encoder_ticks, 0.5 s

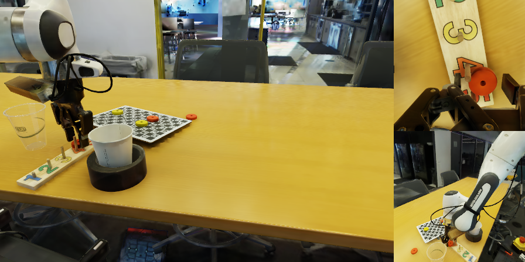R joints -2 14 19 -143 -12 156 40, 438 157 27, -2 1 -100, 22 98 1, 52. Camera -8 -364 349, 83 34 -44, 38 -93 -1
2026,2203,2269,416,1915,3822,2502,52

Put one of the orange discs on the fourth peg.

2043,2209,2254,430,1896,3823,2521,52
